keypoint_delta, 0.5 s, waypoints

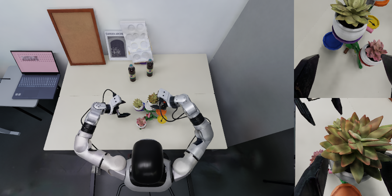R 39 750 349, -83 51 22, 26 1 97, 58. L -115 810 333, 81 53 25, 37 -14 -92, 81. Camera 1030, 0 90 44, 100 -1 0

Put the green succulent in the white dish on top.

R493500497510500533486499455 L500500500502499496498501504
